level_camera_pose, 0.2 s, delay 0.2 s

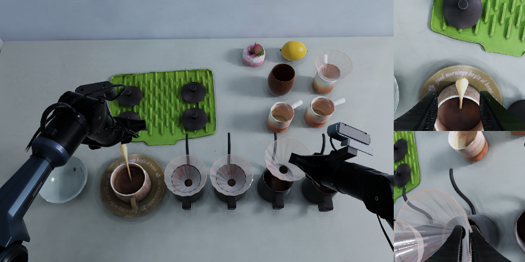R 206 696 264, -30 79 53, 88 44 -17, 6. L -218 700 332, -4 97 23, 98 0 18, 41. Camera 862, -4 90 44, 100 4 0
R552674316470579553588544483006 L445675333496597523598500518041

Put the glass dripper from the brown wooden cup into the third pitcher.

R551673313470578555588545484000 L445675333496597523598500518040
